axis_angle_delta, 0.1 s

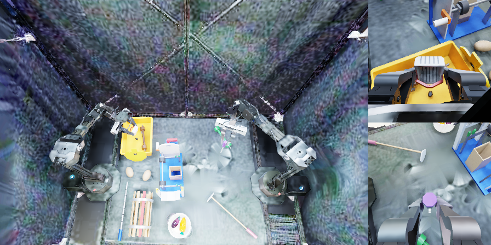R 160 -193 241, -58 21 -79, 36 93 -2, 16. L 263 292 147, -25 -69 -68, -94 34 0, 41. Camera -225 -6 1236, 45 2 -89, 2 -100 -1

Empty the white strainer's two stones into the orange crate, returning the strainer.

right position: 0.0 0.0 0.0; gripper: 0.0
left position: 0.3 0.0 0.2; rotation: 0.24 -0.63 0.73 1.3; gripper: 3.4
